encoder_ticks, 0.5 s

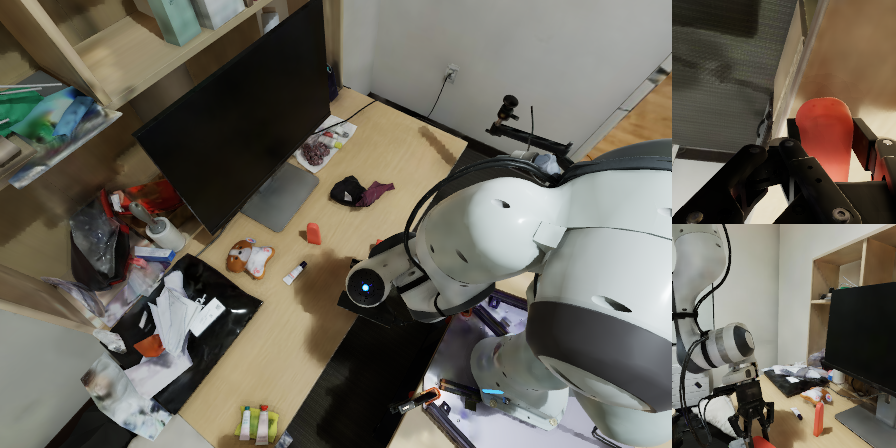R joints 48 16 -47 -156 -62 162 142, 372 -53 54, 8 -45 -89, 98 21 -2, 42. Camera 291 279 921, 26 -39 -88, -83 -56 0
2591,2233,1518,278,1343,3888,3665,42

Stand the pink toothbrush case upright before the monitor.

2534,2042,1484,387,1799,3697,3212,2
